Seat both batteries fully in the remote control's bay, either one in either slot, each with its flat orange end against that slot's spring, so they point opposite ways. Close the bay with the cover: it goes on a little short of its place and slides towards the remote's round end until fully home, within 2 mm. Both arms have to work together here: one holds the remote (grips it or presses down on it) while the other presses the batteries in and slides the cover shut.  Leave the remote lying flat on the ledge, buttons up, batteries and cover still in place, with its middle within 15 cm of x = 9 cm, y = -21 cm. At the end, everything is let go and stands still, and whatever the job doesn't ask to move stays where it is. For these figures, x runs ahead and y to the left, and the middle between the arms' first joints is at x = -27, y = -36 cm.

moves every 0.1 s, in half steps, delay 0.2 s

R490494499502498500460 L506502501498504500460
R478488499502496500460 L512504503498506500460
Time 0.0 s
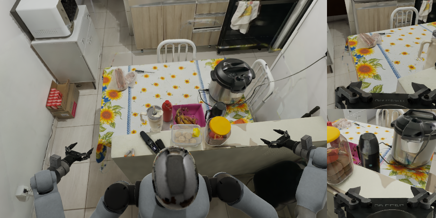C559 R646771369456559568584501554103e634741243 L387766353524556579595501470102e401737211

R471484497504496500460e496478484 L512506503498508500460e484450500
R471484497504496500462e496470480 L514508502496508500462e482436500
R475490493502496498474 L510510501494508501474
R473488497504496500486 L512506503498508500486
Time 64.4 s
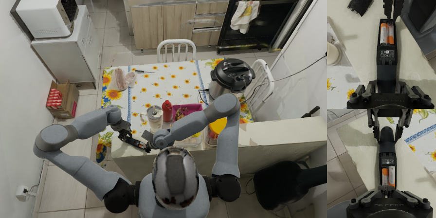C559 R466800359461590519543500590005e573690369 L441805373519598491456500410041e385678320

R484468516
R468468532
R451480544
R443494545
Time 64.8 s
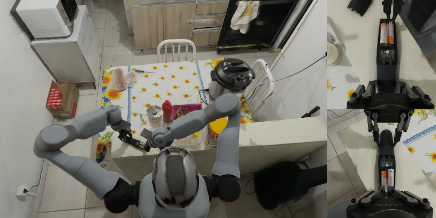C559 R465796361462591518543500590005e572688368 L441805373519598491456500410041e385678320

R457500531
R481512510
R498524496
R507524491
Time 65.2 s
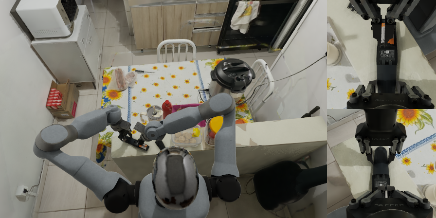C559 R456794369462590519544500590005e567689369 L441805373519598491456500410041e385678320

R511514491
R509506489
R509506491
R507506493
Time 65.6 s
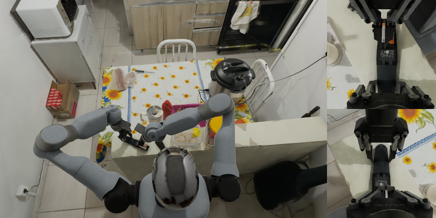C559 R457797368462590519544500590005e567690369 L441805373519598491456500410041e385678320

R505506495
R498504500
R492500503
R494490501
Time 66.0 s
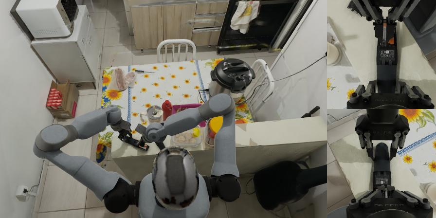C559 R458798367462590519544500590005e567690369 L441805373519598491456500410041e385678320

R498480496
R507486493
R517498490
R515512490e504494498
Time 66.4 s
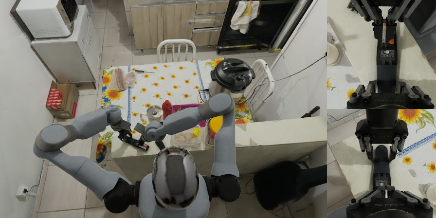C559 R457795368462591519544500590005e567689369 L441805373519598491456500410041e385678320

R507520495e496498500
R503522496
R503522492
R505524491
